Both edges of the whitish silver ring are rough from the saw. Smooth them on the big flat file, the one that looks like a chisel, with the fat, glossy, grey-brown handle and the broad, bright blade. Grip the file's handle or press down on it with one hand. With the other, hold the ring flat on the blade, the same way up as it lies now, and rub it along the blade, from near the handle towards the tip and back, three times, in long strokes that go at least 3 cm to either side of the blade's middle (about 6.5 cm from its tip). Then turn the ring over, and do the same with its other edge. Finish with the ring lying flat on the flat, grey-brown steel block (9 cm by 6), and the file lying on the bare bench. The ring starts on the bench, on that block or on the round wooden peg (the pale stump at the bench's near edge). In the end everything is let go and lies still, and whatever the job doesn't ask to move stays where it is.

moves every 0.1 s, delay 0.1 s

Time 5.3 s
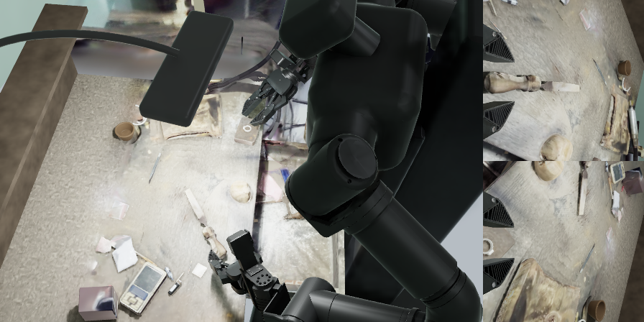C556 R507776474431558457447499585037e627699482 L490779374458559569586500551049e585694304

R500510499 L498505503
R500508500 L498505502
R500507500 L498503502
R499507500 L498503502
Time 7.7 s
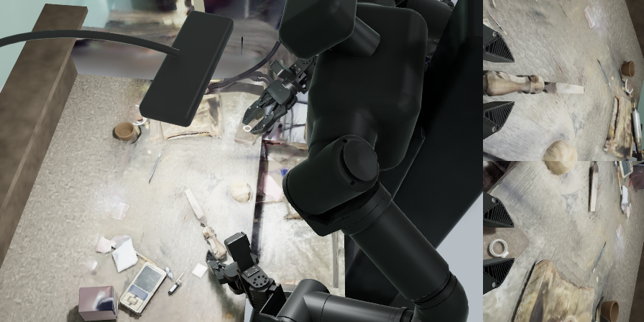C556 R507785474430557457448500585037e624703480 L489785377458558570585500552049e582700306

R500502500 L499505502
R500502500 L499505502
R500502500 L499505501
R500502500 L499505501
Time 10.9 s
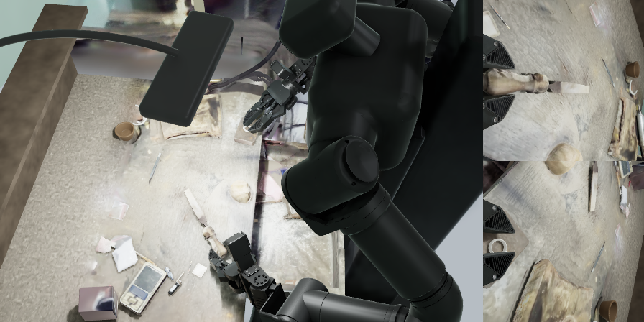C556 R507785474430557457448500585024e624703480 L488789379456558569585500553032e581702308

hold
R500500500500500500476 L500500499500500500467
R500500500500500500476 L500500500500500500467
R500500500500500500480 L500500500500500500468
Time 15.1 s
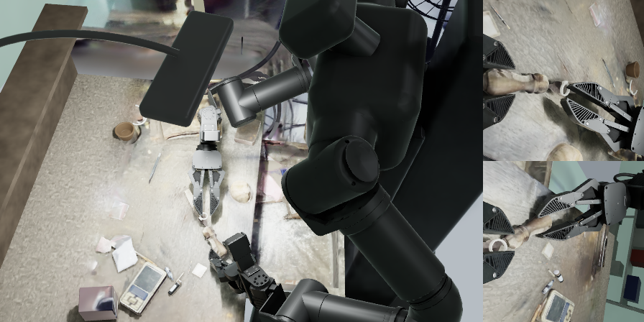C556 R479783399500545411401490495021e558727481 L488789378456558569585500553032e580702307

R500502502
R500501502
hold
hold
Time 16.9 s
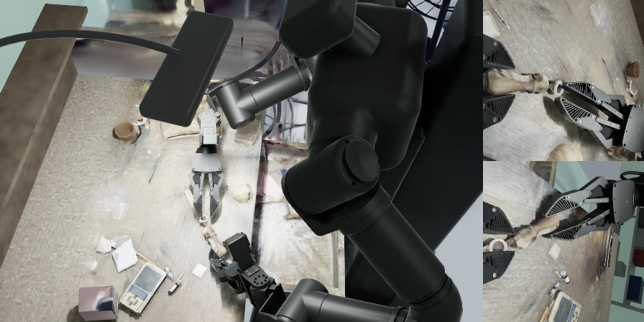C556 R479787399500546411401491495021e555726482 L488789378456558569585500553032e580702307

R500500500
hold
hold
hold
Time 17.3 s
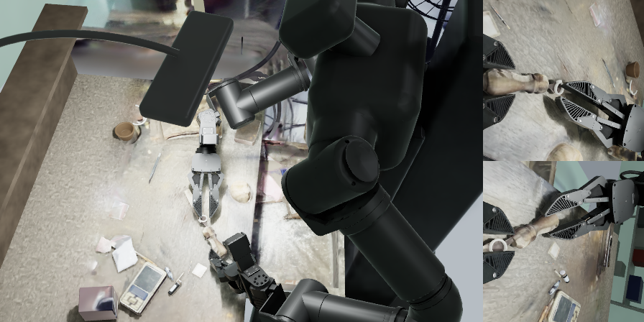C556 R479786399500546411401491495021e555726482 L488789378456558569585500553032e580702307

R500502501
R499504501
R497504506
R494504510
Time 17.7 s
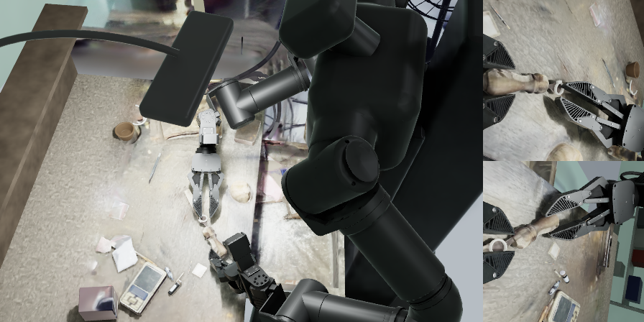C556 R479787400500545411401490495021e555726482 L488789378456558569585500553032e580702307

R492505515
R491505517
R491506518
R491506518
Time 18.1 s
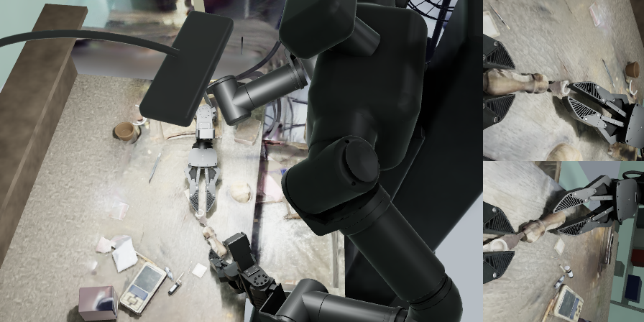C556 R475787405501545411401490494021e551725483 L488789379456558569585500553032e580702307

R491505518e487494506
R491505518e487494506
R491505519
R491505517
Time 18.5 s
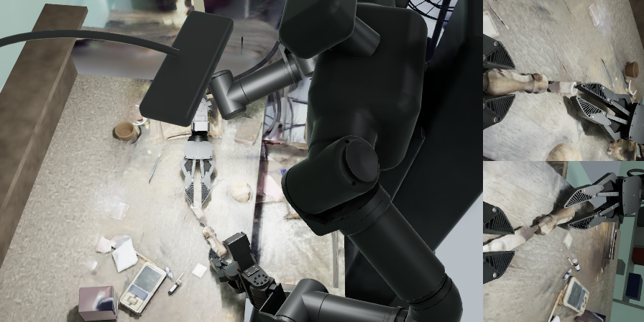C556 R472788412500545411401490495021e548723484 L488789379456557569585500553032e580702307

R494504510
R495504509
R496504509
R496504510
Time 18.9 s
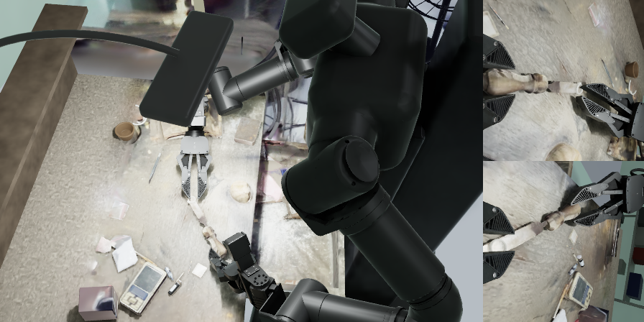C556 R470788416500545411401490495021e545722484 L488789379456557569585500553032e580702307

R497504508
R497504507
R497503507
R497503508
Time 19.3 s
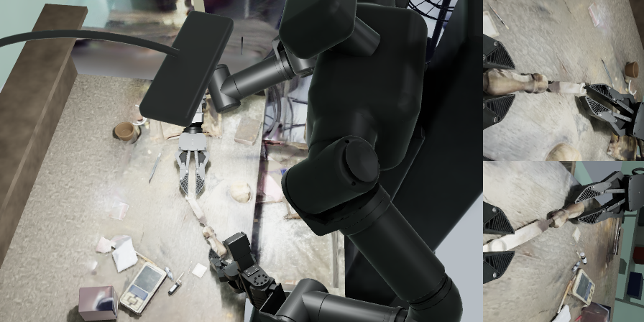C556 R468788418500545411401490495021e543722484 L488789379456557569585500553032e580702307

R497503507
R499503503
R500503501
R500502500e497498503
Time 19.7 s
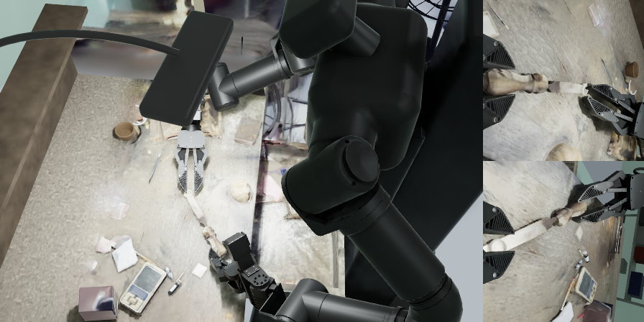C556 R468789420500545411401490495021e541721484 L488789379456557569585500553032e580702307

R500502500
R502503501
R501503501
R502503501
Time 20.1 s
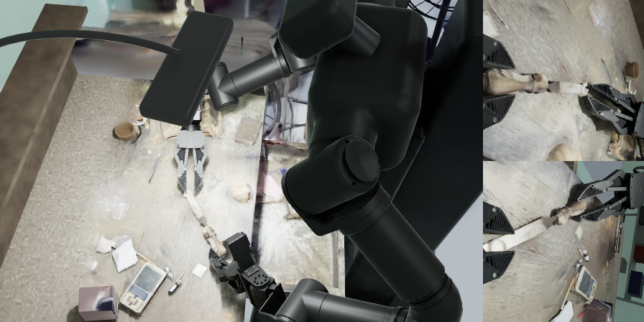C556 R467789420500545411401490495021e541721485 L488789379456557569585500553032e580702307

R502502500
R505502494
R509501488
R512501484
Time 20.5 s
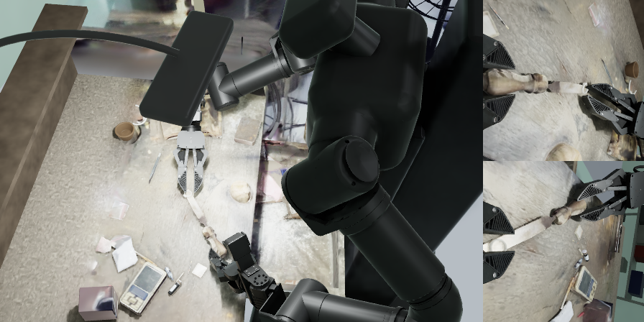C556 R468788418499545411401490496021e543721485 L488789379456557569585500553032e580702307

R513501483
R513501483
R513501483
R513501483
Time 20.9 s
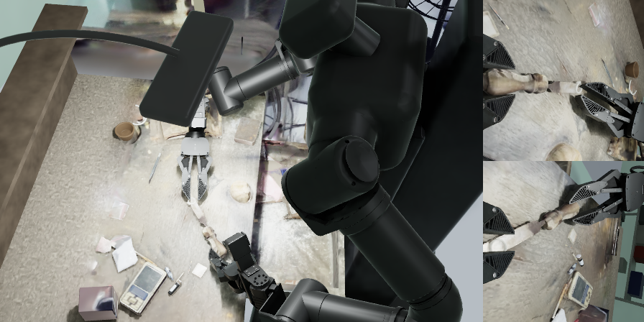C556 R471788412499545411401490496021e547723486 L488789379456557569585500553032e580702307

R513501483
R514501483
R514501483
R513501483
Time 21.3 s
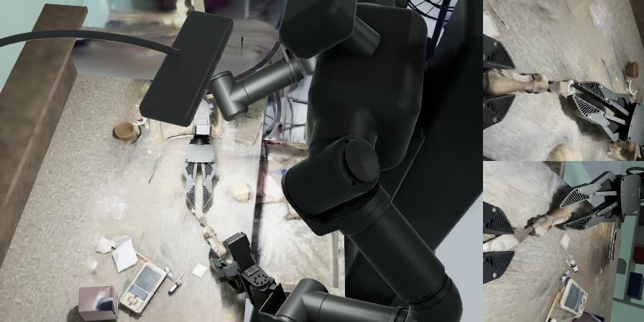C556 R475787406499545411401490496021e550724485 L488789379456558569585500553032e580702307

R513501482
R512502484
R512502485
R506503495
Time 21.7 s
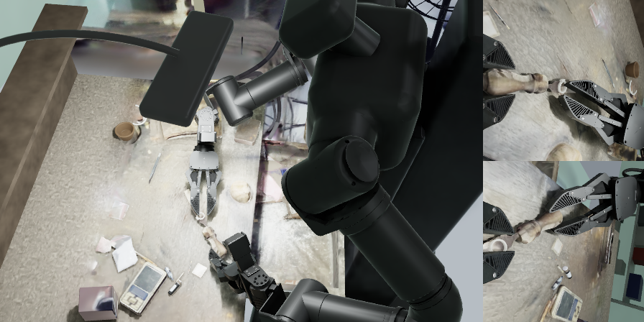C556 R477787401499545411401490496021e553725485 L488789379456558569585500553032e580702307

R502504503
R497505511
R493505515
R491505518
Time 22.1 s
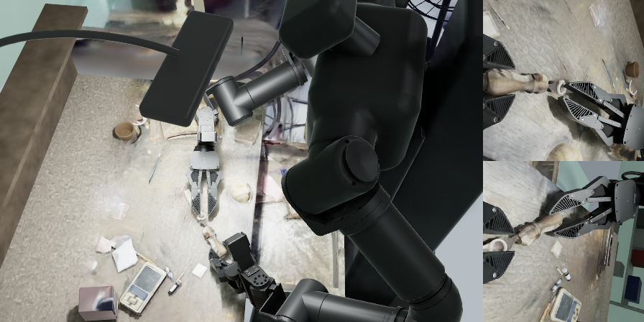C556 R477787403501545411401490494021e551724485 L488789379456558569585500553032e580702307

R491505518
R491505518
R491505517
R491505517
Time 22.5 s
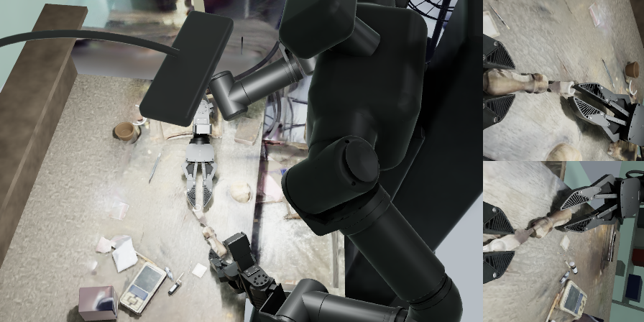C556 R473787409501545411401490494021e548723485 L488789379456557569585500553032e580702307

R491505517
R491505517
R491505517
R492504516
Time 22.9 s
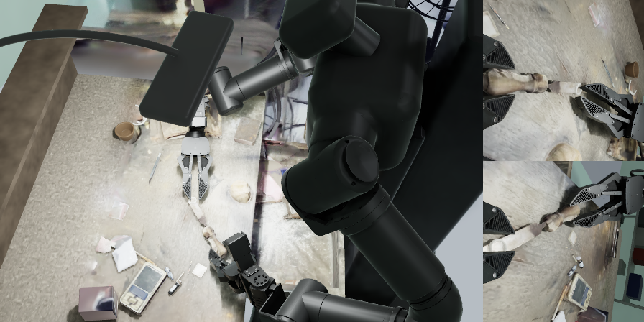C556 R470788415501545411401490494021e544722485 L488789379456557569585500553032e580702307

R492504515
R498503504
R503502495
R508501487
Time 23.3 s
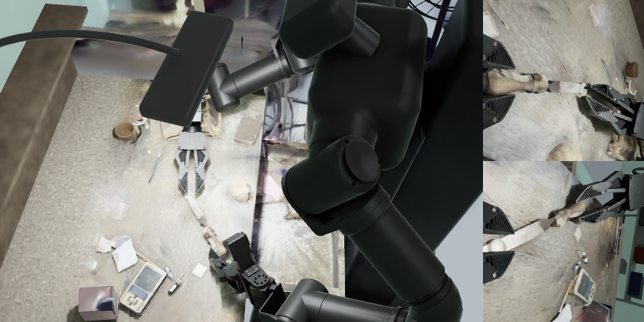C556 R468788418500545411401490495021e543721485 L488789379456557569585500553032e580702307

R512501484
R514501483e509501505
R513501483e508500505
R514501483
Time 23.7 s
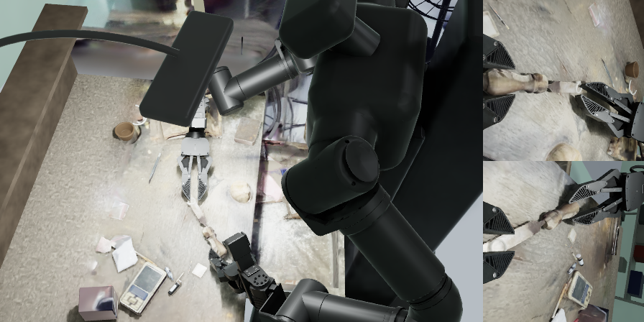C556 R471788412499545411401490496021e546722486 L488789379456557569585500553032e580702307

R514501483
R513501483
R513501483
R513501483
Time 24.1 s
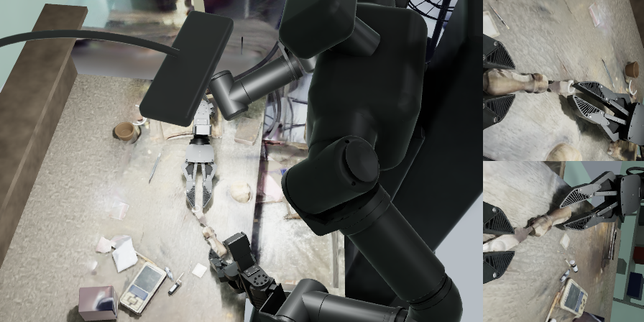C556 R475787405499545411401490496021e550723487 L488789379456557569585500553032e580702307

R513501483
R512502485
R512502486
R506503496
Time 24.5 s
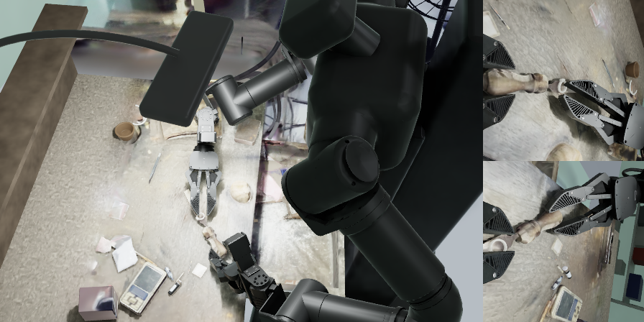C556 R477787401499545411401490496021e552724486 L488789379456558569585500553032e580702307

R502504504
R497505512
R493505515
R491505518
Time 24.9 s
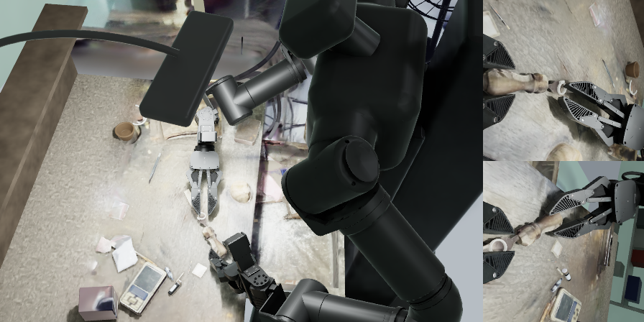C556 R477787402501545411401490494021e551724486 L488789379456558569585500553032e580702307

R491505518
R491506518
R491505517
R491505517
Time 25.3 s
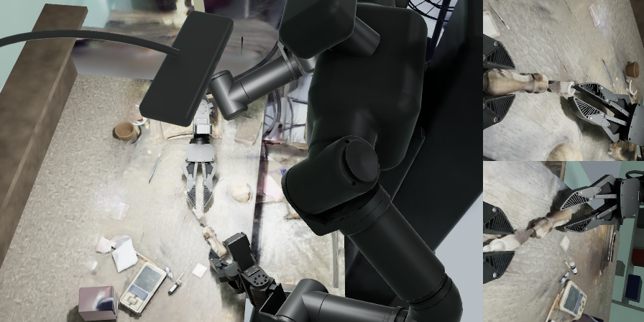C556 R474787408501545411401490494021e548723487 L488789379456558569585500553032e580702307

R491506518
R491505517
R491505517
R492504516
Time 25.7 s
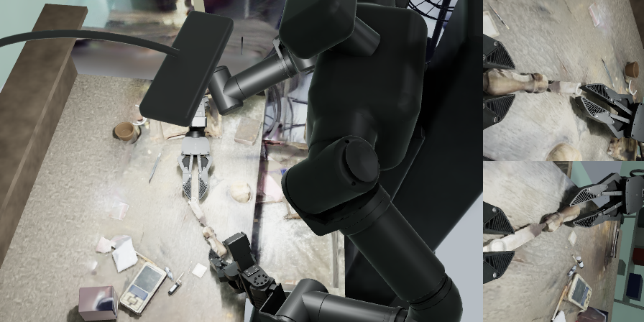C556 R470788414501545411401490494021e544721486 L488789379456557569585500553032e580702307

R492504515
R498503504
R503502495
R508501488
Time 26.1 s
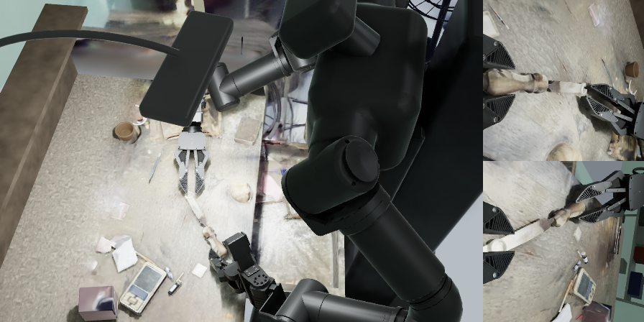C556 R468788418500545411401490495021e543721486 L488789379456557569585500553032e580702307

R512501484
R513501483
R513501483
R513501483
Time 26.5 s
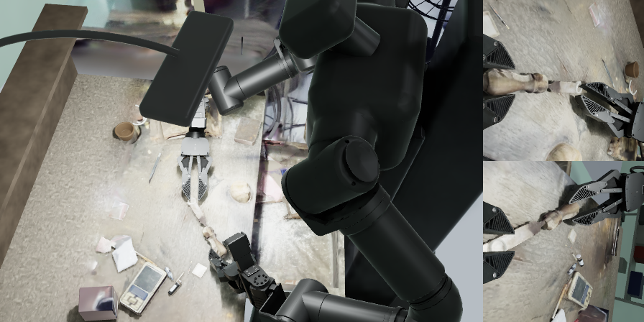C556 R471788412499545411401490496021e546722487 L488789379456557569585500553032e580702307

R514501483
R514501483
R513501483
R513501483
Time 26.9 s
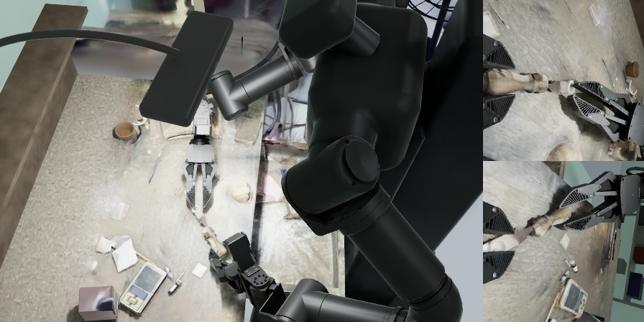C556 R474787406499545411401490496021e549723487 L488789379456558569585500553032e580702307

R513501483
R513502484
R512502486
R509503491
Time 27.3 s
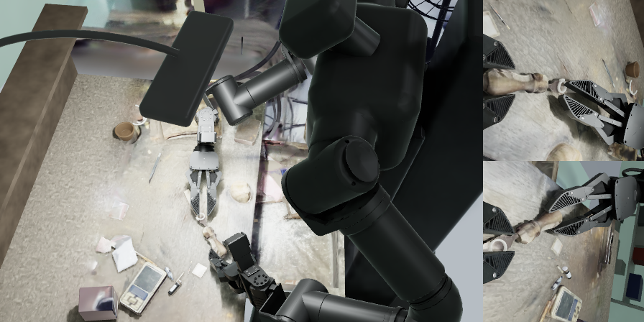C556 R477787400499545411401490496021e552724486 L488789379456558569585500553032e580702307

R507494497
R506484501
R504485501
R501492499
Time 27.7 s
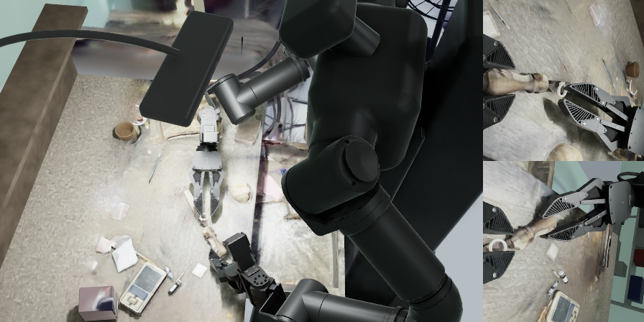C556 R479783400500546411401491495021e554724488 L488789379456558569585500553032e580702307

R502498498
R501499498
R501499498
hold
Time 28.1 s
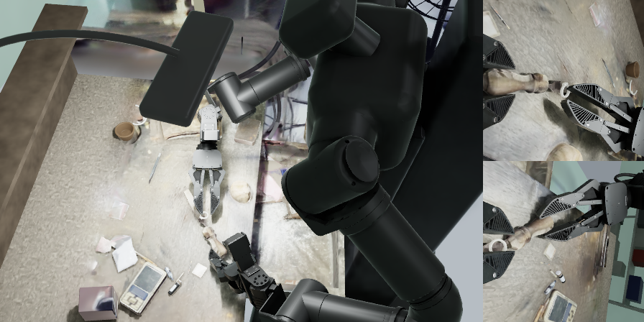C556 R480783400500546411401491495021e555723489 L488789378456558569585500553032e580702307

hold
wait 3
R501494509502507502490
R503488519504514504490
R509491527506516505490
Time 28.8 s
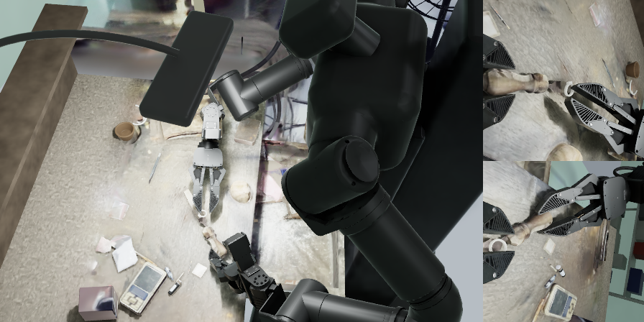C556 R479781402493547412401489502021e559723491 L488789378456558569585500553032e580702307

R511496528506516505490
R511500530505516504490
R511502532505516504490
R511503533506516504490
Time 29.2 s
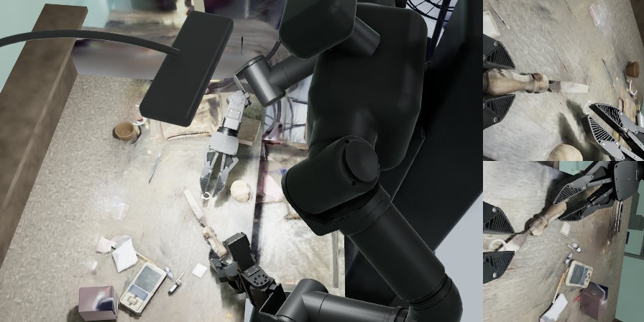C556 R481779415466553422406479527021e578717501 L488789378456558569585500553032e580702307

R511503532506516504490
R511502532505516503490
R512503532505516503490
R511503533506516504490
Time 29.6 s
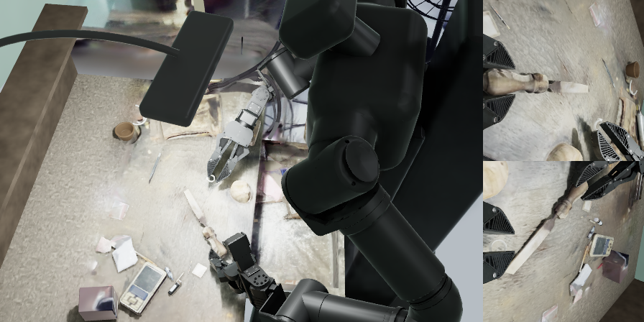C556 R483780429445555437417470547021e590711505 L488789378456558569585500553032e580702307

R511504532506516504490
R508503518518496515490
R506502504530476524490
R503501499535468527490
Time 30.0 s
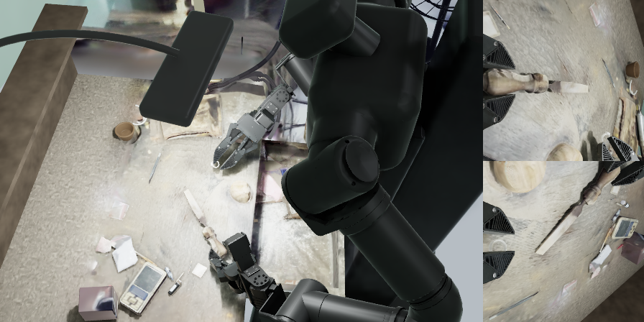C556 R486780437435556449424448540021e596705508 L488789378456558569585500553032e580702307

R501501501536468528490
R500501501535468529490
R499501501535468528490
R499501501536468528490
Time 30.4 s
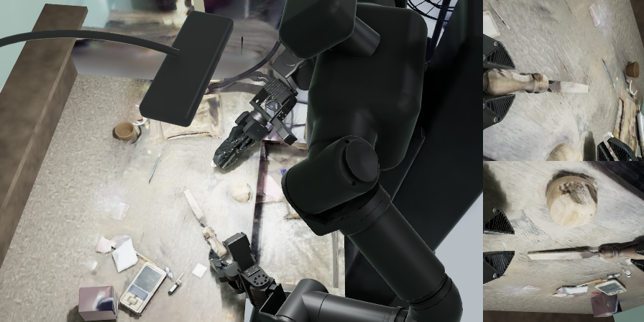C556 R487780437436556448451418471020e589701514 L488789378456558569585500553032e580702307

R499500501535469529490
R499500500535469529490
R500500499535468529490
R499498499535468529490
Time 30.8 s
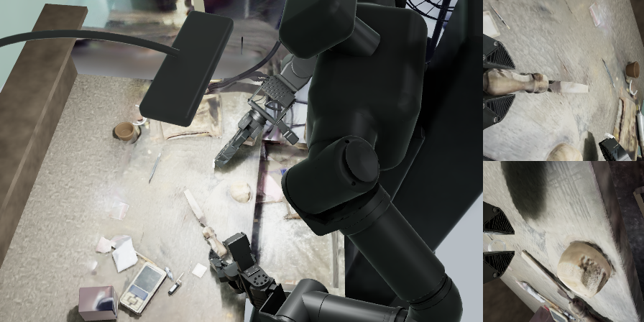C556 R487781437436557448518446418020e584698518 L488789378456558569585500553032e580702307

R499498500535469529490
R499503498521480522490
R499509498507490515490
R501515499503494513490
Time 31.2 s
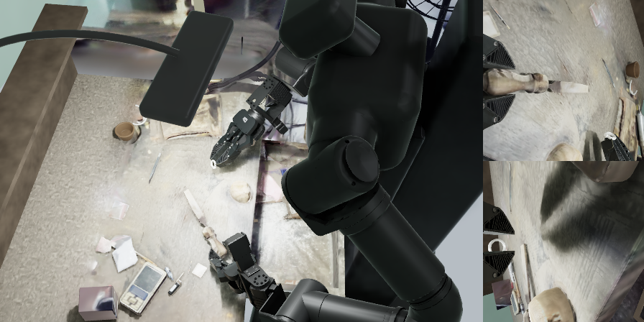C556 R486782437433552447555486418020e581698518 L488789378456558569585500553032e580702307

R502516499502495513490
R502516498502495511490
R502516498502496509490
R501511498501498505490
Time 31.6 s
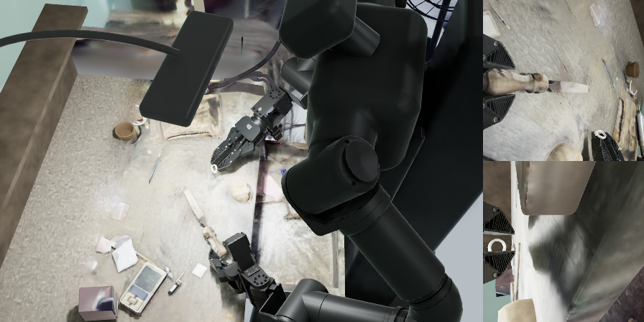C556 R486787437430544444562498421020e582703515 L488789378456558569585500553032e580702307

R501510498
R500504498
R500501498
R499499498499500500518
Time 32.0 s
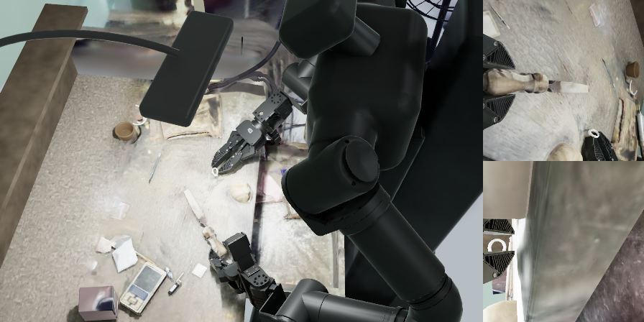C556 R486790437429543444562500422020e582705513 L488789378456558569585500553032e580702307

R499499498499500500518
R499499499500500501516
R499499499500500501507
hold
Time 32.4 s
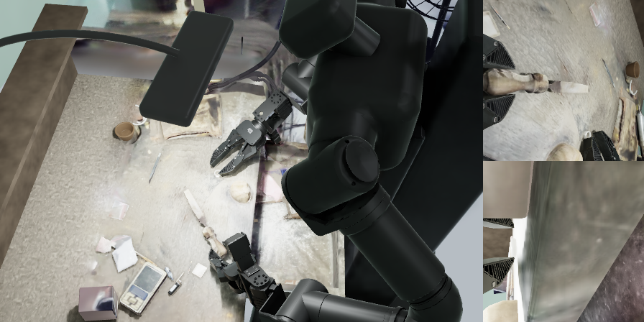C556 R486790437429542443563500422037e582705513 L488789378456558569585500553032e580702307

hold
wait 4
R500497500497503493500
R500493500495506487500
R500484500495507486500
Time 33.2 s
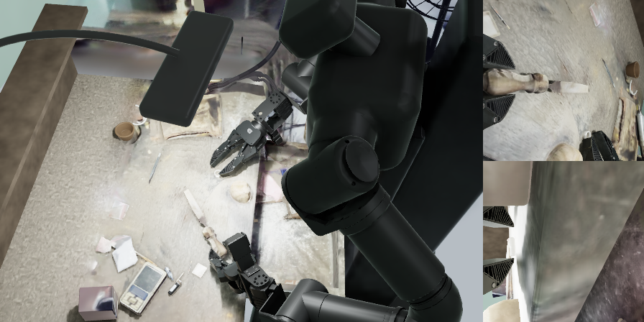C556 R487789437431547445558491419038e582704514 L488789378456558569585500553032e580702307

R499479501495508487500e503485511
R499477500494507486500e502486510
R499478500494507486500
R498485501482517480500
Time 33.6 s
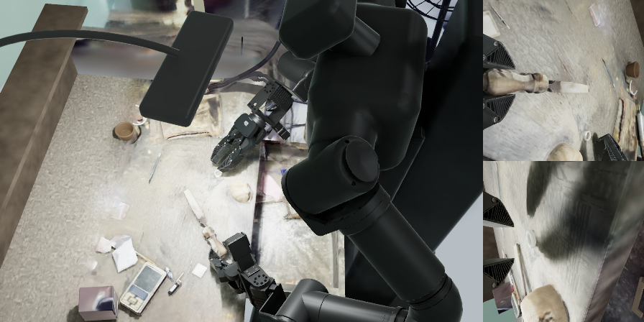C556 R487782437436556448544472415038e583700517 L488789378456558569585500553032e580702307

R498493501470527475500
R500500502466531472500
R501502502466532471500
R500501501466532471500
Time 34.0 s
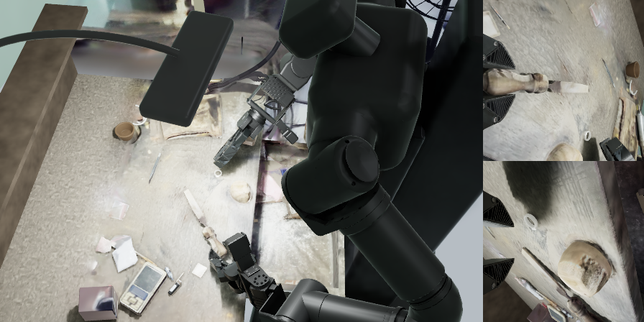C556 R486780437436557448489426433038e586700516 L488789378456558569585500553032e580702307

R501501500465531471500
R501501501465531472500
R500501502466532472500
R501501500465531471500
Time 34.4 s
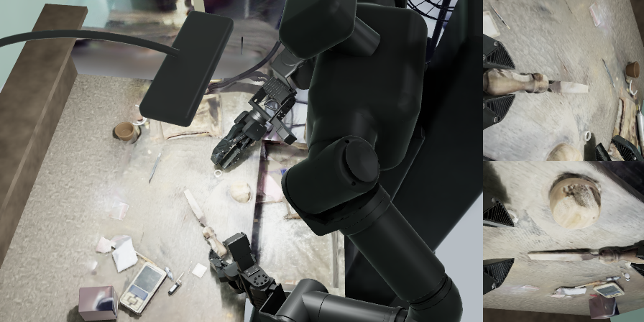C556 R486781438436557449437423493038e592703512 L488789378456558569585500553032e580702307

R501499498464531472500
R500499500465532472500
R501499499465532471500
R499502499476517479500
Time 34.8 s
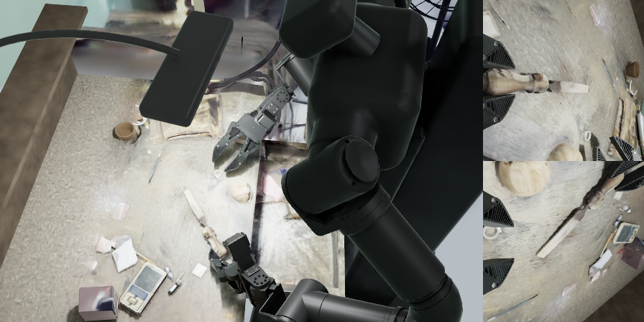C556 R487781437436557449425468558038e597707506 L488789378456558569585500553032e580702307

R497505499488502489500
R494507503494497493500
R494504501496498496500
R495503501496499496500
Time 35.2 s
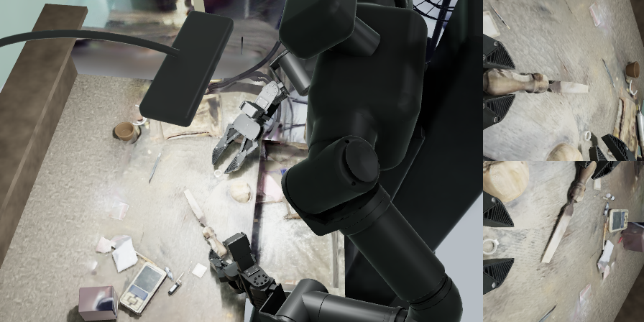C556 R486784437443558441422486561038e597710503 L488789378456558569585500553032e580702307

R498505500494498495500
R498506501493498494500
R497506502494498494500
R497502502497499497500
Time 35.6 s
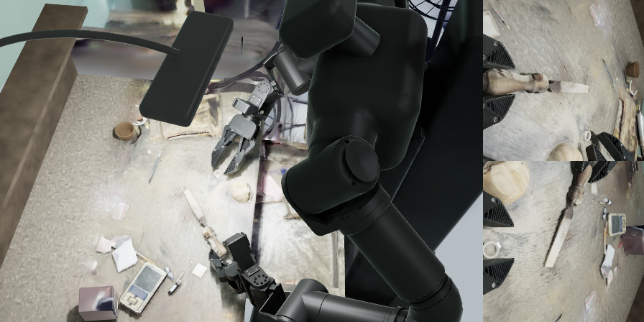C556 R487786436450557435420498560038e594711503 L488789378456558569585500553032e580702307

R497499502
hold
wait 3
R499502500
R500505501
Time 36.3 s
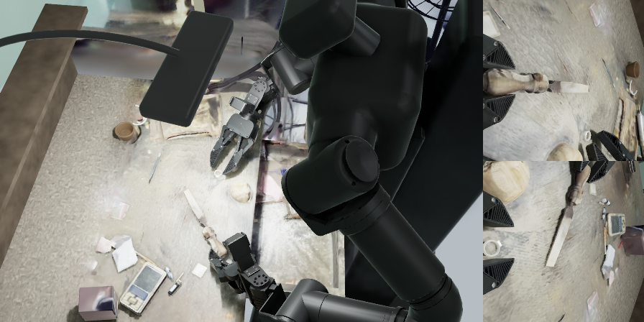C556 R486787437451557434420500560038e593712502 L488789378456558569585500553032e580702307

R500507501
R501507501
R501507501
R501506500
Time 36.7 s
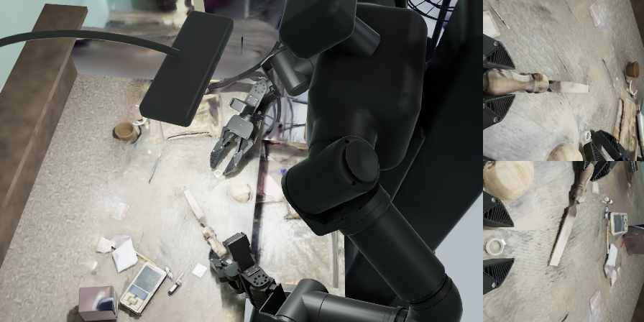C556 R486789437451557434420500560038e593712502 L488789378456558569585500553032e580702307

R500504499
R500503499
R500504500
R500504500
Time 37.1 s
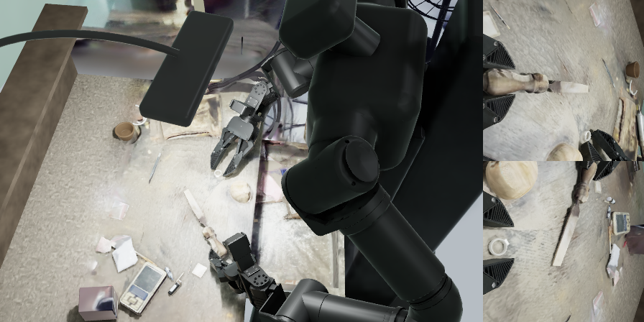C556 R486791437451557434420500560038e592713501 L488789378456558569585500553032e580702307

R500503499
R500503499
R501504500
R501505500
